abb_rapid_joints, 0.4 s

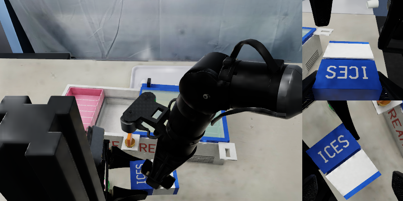R joints 57 76 -55 2 59 -6, 141 -65 174, 14 21 -97, 89 -46 3, 87. L joints -45 95 -15 43 -63 -10, 136 -15 126, 13 -95 -28, -99 -13 -4, 63. Camera -157 -48 592, 75 2 -66, 3 -100 0
T_ROB_R: MoveAbsJ [57.3,75.5,-55.2,2.2,58.8,-6.0], vmax, fine, tool0;
T_ROB_R: g_MoveTo 87.1;
T_ROB_L: MoveAbsJ [-45.1,95.2,-15.2,42.9,-62.8,-10.4], vmax, fine, tool0;
T_ROB_L: g_MoveTo 63.2;

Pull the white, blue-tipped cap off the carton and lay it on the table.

T_ROB_R: MoveAbsJ [55.0,78.4,-58.0,5.5,63.0,-28.2], vmax, fine, tool0;
T_ROB_R: g_MoveTo 86.5;
T_ROB_L: g_MoveTo 22.8;
